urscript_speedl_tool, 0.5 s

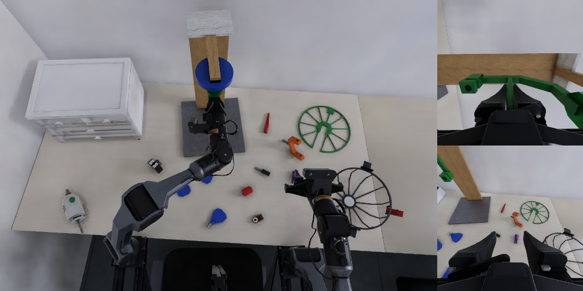R 289 810 233, 0 63 78, 100 -3 2, 54. L -3 757 484, -10 0 99, 1 -100 0, 10. Camera 1088, 2 93 37, 100 -2 0

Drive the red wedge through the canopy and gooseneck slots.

speedl(in_tool([0.000, 0.000, 0.000, 0.00, 0.00, 0.00]), a=5) # right
rq_move(114) # right
speedl(in_tool([0.004, 0.017, 0.004, 0.00, 0.00, 0.00]), a=5) # left
rq_move(255) # left
